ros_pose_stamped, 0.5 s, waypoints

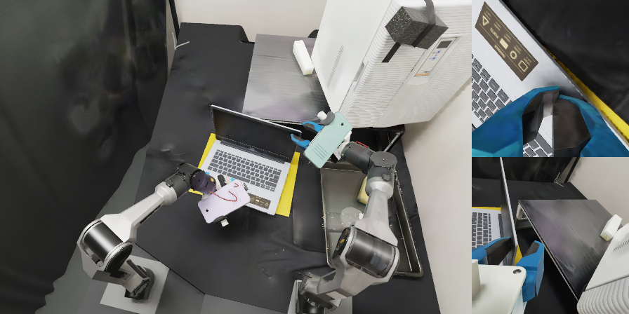R 471 -217 220, 72 55 -42, 69 -58 44, 40. L 320 -10 30, 22 -36 -91, -42 81 -42, 0. Camera -111 -40 969, 53 3 -85, 8 -100 1
right_pose: {position: {x: 0.4715, y: -0.2170, z: 0.2196}, orientation: {x: -0.707, y: -0.459, z: -0.537, w: 0.038}}
right_gripper: {position: 0.0398}
left_pose: {position: {x: 0.3199, y: -0.0103, z: 0.0296}, orientation: {x: -0.235, y: 0.948, z: -0.204, w: 0.063}}
left_gripper: {position: 0.0000}

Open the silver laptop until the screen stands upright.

right_pose: {position: {x: 0.4797, y: -0.2470, z: 0.2199}, orientation: {x: -0.714, y: -0.434, z: -0.548, w: 0.042}}
left_pose: {position: {x: 0.3142, y: -0.0081, z: 0.0235}, orientation: {x: -0.237, y: 0.950, z: -0.194, w: 0.052}}
